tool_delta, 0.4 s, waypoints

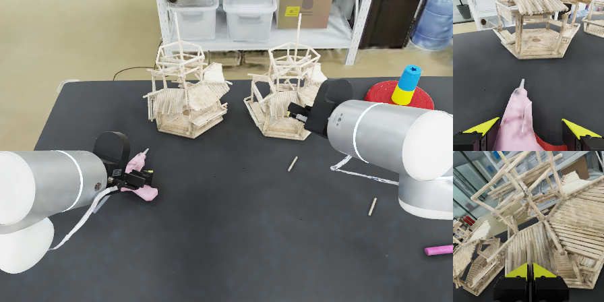R 139 578 629, -39 51 77, 84 54 6, 3. L -220 662 534, 25 71 65, 93 0 -37, 65. Camera 690, -1 74 67, 100 2 0

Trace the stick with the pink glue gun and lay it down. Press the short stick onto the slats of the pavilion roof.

R500500500500500500497 L493498506501501499459
